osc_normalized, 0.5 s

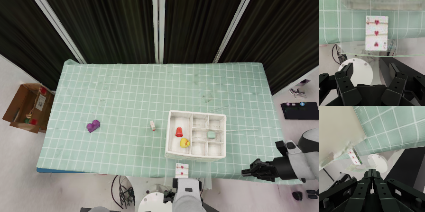R 259 -322 135, -18 68 -71, -39 -71 -58, 1. L 159 -73 91, 16 0 -99, 0 -100 0, 68. Camera 218 20 842, 38 3 -93, 10 -100 1

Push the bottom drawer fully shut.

[0.000, 0.000, 0.000, 0.000, 0.000, 0.000, 1.00, 0.075, 0.080, -0.251, -0.004, 0.040, -0.006, -0.60]
